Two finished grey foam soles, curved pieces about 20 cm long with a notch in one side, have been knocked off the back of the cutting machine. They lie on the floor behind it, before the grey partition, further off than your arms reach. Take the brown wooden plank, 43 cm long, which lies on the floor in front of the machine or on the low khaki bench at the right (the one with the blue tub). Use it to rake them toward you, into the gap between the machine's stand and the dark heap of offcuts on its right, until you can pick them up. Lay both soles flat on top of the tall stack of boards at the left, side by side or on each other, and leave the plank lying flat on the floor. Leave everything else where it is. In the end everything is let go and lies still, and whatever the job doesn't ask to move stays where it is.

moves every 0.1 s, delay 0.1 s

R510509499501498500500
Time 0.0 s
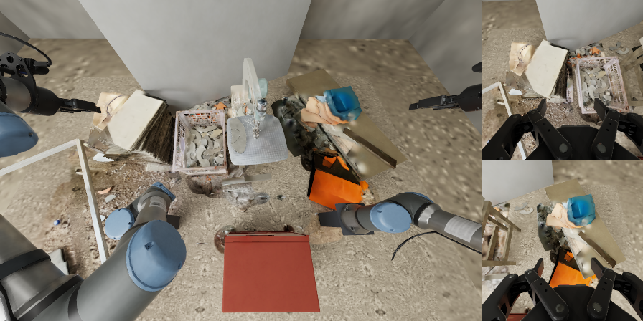C567 R671608343498586551600502501088 L364609337496586551600503503087

R520517498501496500500
R537531497502494501500
R546539496502492501500
R555548496503491501500
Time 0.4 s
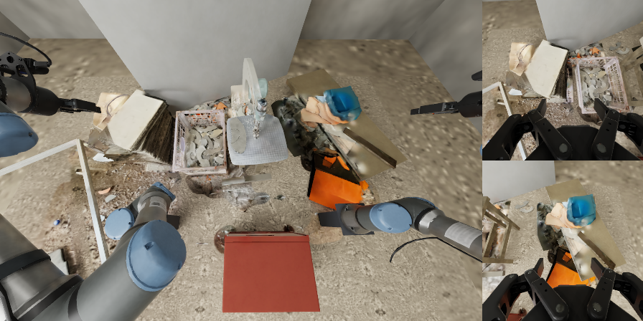C567 R682618342494585553600502508088 L364609337496586551600503503087

R556549495503490501500
R558550495504490501500
R558549495503490501500
R557550495503490501500
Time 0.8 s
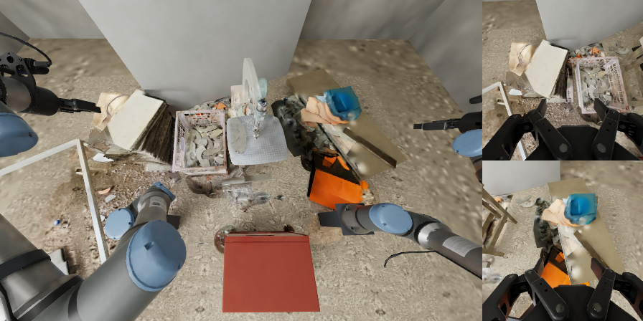C567 R703636340486582555598503521088 L364609337496586551600503503087

R557550495503490501500
R557550495504490501500
R558549495503490501500
R558549495503490502500
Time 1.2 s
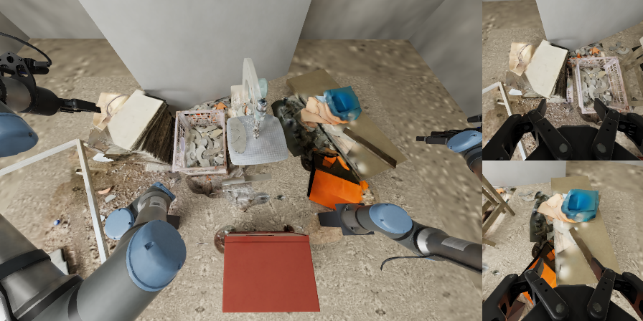C567 R724655338477580556594503534088 L364609337496586551600503503087

R558548495503490501500
R557549495504490501500
R557549495504490501500
R558550495504490502500
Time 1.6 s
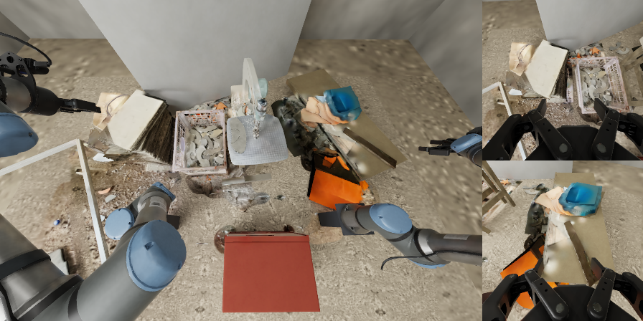C567 R745673336469577556589503546088 L364609337496586551600503503087

R558549495503490501500
R558549495503490501500
R557549495503490501500
R557550495504490501500
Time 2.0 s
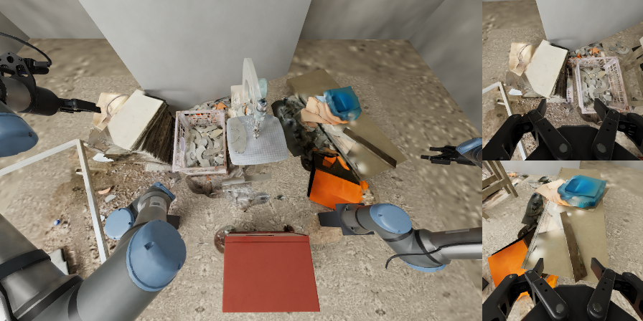C567 R767691334460574554582502557088 L364609337496586551600503503087

R557550495504490501500
R548556499503491501500
R539562504502492501500
R514565512501495501500
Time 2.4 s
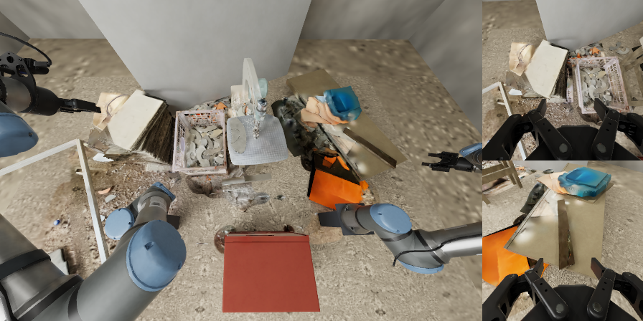C567 R785711333453571552575500567088 L364609337496586551600503503087

R496564518
R484551518
R486539515
R493519507
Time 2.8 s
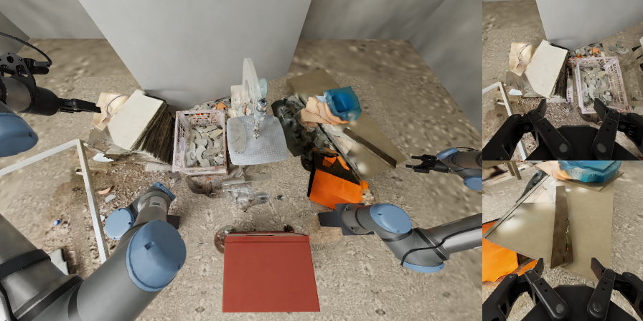C567 R783730339452571552573500568088 L364609337496586551600503503087

R497508503
hold
hold
R495506504
R491512507
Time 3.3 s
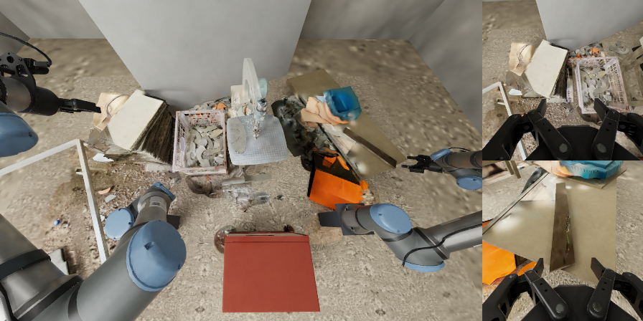C567 R782733340452571552573500568088 L364609337496586551600503503087

R486517510
R486518511
R485518511
R485518511
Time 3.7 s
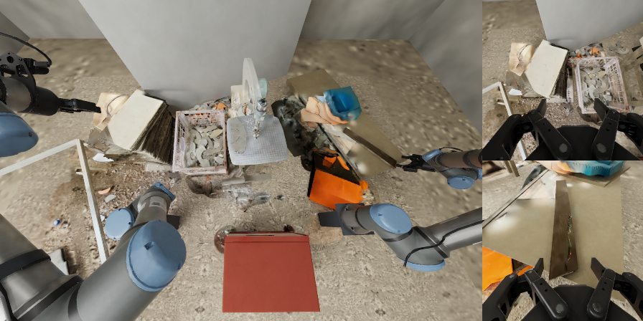C567 R777739344452571552573500568088 L364609337496586551600503503087

R486517510
R487516510
R492510506
R496504503
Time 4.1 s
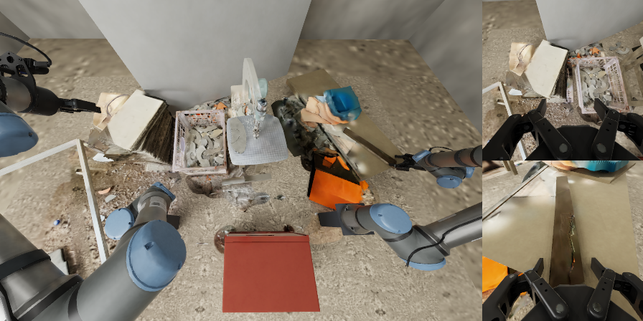C567 R773744347452571552573500568088 L364609337496586551600503503087

hold
hold
R499501500500501500460
R499500500500501500460
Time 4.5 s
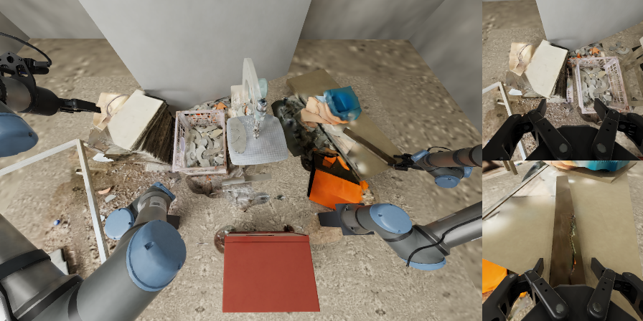C567 R773744347452571552573500568087 L364609337496586551600503503087

R500500500500500500460
R500499500500500500460
R501499500500500500460
R500500500500500500460
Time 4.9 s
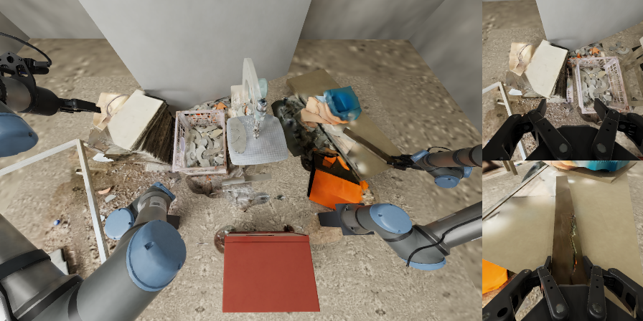C567 R773744347452571552574500568062 L364609337496586551600503503087

R501500500500500500460
R500500500
hold
hold
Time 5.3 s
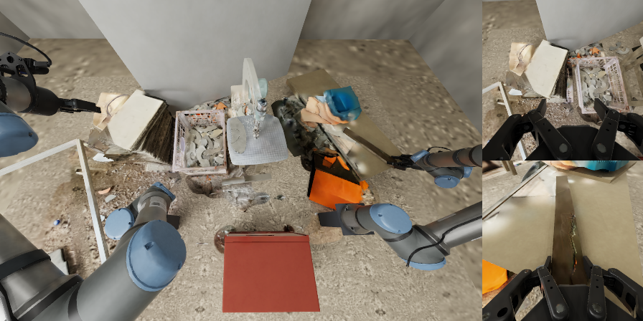C567 R773744347452571552574500568062 L364609337496586551600503503087

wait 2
R498487502501500500490
R496474503502499500490
R494455507504499500490
R493447508505498500490
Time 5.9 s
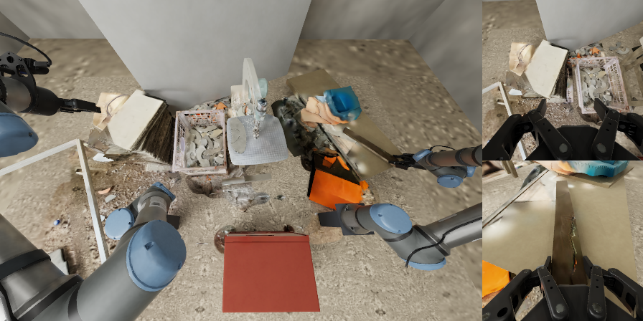C567 R771736348452570553573499568062 L364609337496586551600503503087

R492441509505498501490
R492441509505498501490
R490440509505499500490
R489438508505499500490
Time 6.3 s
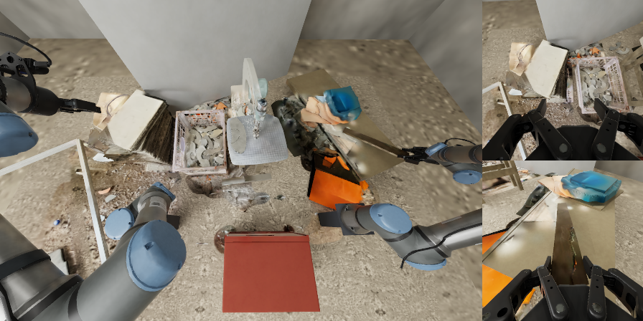C567 R769715351450566556572495569062 L364609337496586551600503503087

R485434507504499500490
R483430506503499500490
R476427506
R472425506
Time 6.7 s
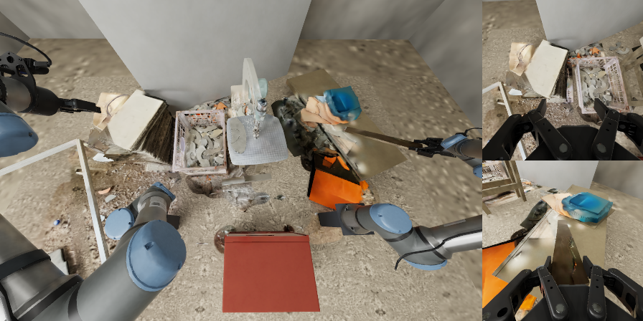C567 R762690354450564558571492570062 L364609337496586551600503503087

R460434514
R451443521499500499490
R439464531498501498490
R435476536498501497490
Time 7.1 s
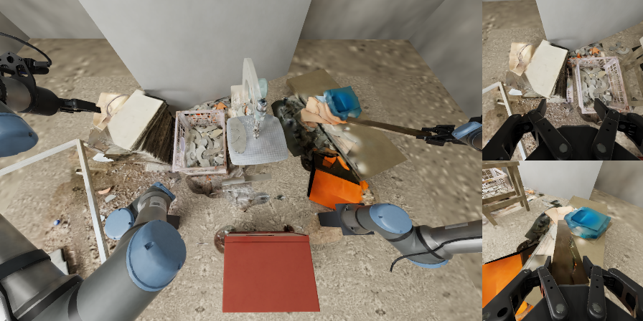C567 R745669361451565558571492570061 L364609337496586551600503503087

R431489540498501497490
R431490540498501497490
R430494539498501497490
R429495537499501497490
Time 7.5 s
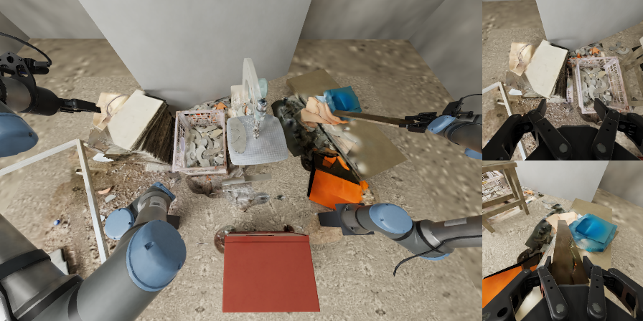C567 R720665376454569556572492569061 L364609337496586551600503503087

R428498535499501498490
R427500533498502498490
R426503530498502498490
R425505527498502497490
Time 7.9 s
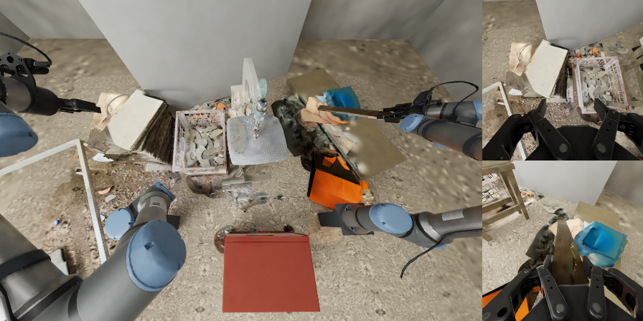C567 R690666390458572555573491568061 L364609337496586551600503503087

R424508523
R424510521499502498490
R423513519499502498490
R423515518498503498490
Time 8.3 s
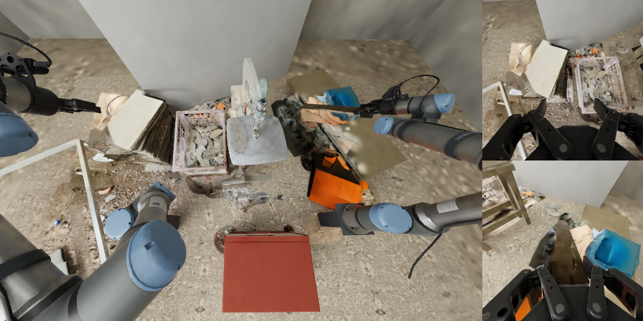C567 R665669397461574555574490566061 L364609337496586551600503503087

R424518516499502499490
R424520516499503499490
R427528516499503499490
R429534517499503499490
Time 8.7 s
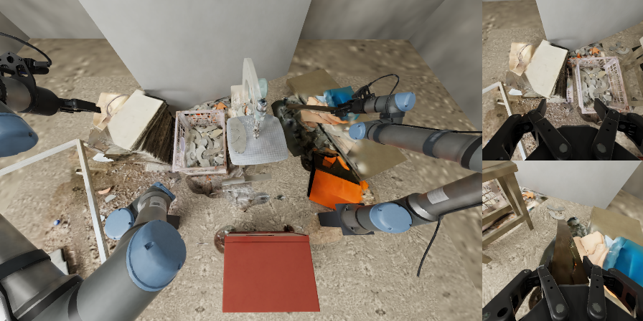C567 R637677403464575555576490564061 L364609337496586551600503503087

R436543518499503499490
R439548518500503499490
R446555518500504500490
R449559517500504500490
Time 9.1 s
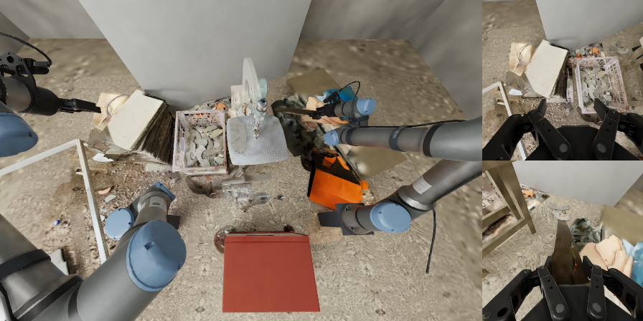C567 R612697411467576556579489560061 L364609337496586551600503503087

R455559516500504500490
R458556515500503500490
R468543512
R475532509500502500490
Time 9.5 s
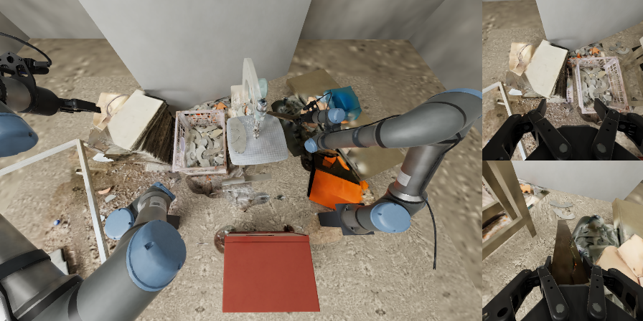C567 R599715415469576557581490558061 L364609337496586551600503503087

R488514505
R494506502
hold
hold
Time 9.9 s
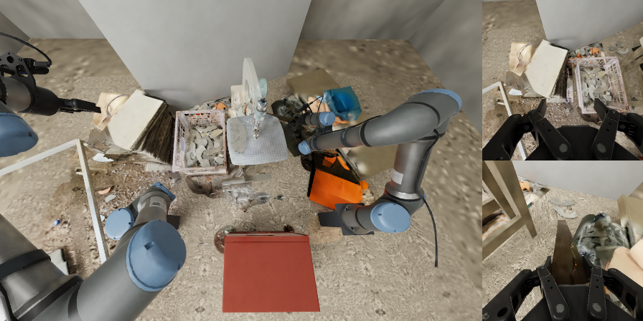C567 R596719416470576557582489557061 L364609337496586551600503503087

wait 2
R492500511500502501490
R485501522500503501490
R475503537500506500490
R471504543501507500490
R466504548501508500490
